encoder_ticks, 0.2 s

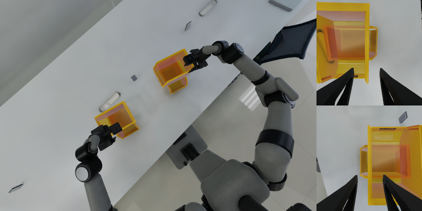R joints -36 58 -17 -105 6 30 -86, 513 -232 315, 7 50 -86, 99 -14 0, 43. L joints -40 72 -23 -109 0 13 -92, 458 314 324, -3 -21 -98, -100 9 1, 44. Camera 378 74 965, 9 -7 -99, -58 -81 0
1642,2711,1859,851,2121,2385,1067,43,1592,2871,1787,812,2053,2192,996,44

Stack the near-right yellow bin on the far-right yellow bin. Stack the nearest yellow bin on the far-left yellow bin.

1644,2714,1861,851,2123,2384,1069,45,1593,2876,1790,812,2056,2182,1002,45
